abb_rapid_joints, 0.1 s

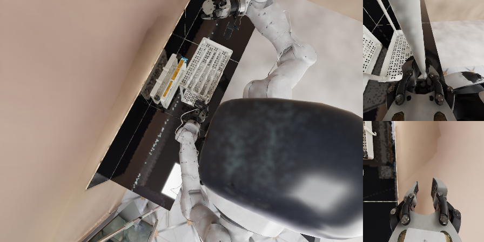R joints -135 -36 156 -80 -112 -2 -73, 308 -579 401, 85 52 1, 0 -1 100, 34. L joints 64 -92 -20 -72 82 -35 -4, 162 -275 96, -21 -93 -31, -98 21 2, 9. Camera 218 14 1062, 5 -15 -99, -95 -31 0
T_ROB_R: MoveAbsJ [-135.0,-36.3,155.7,-80.0,-112.0,-1.8,-72.9], vmax, fine, tool0;
T_ROB_R: g_MoveTo 34.1;
T_ROB_L: MoveAbsJ [64.5,-92.1,-19.9,-71.9,82.3,-35.4,-4.1], vmax, fine, tool0;
T_ROB_L: g_MoveTo 8.7;

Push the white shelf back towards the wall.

T_ROB_R: g_MoveTo 34.5;
T_ROB_L: MoveAbsJ [63.9,-88.0,-21.4,-74.8,81.1,-37.4,-3.5], vmax, fine, tool0;
T_ROB_L: g_MoveTo 0.0;
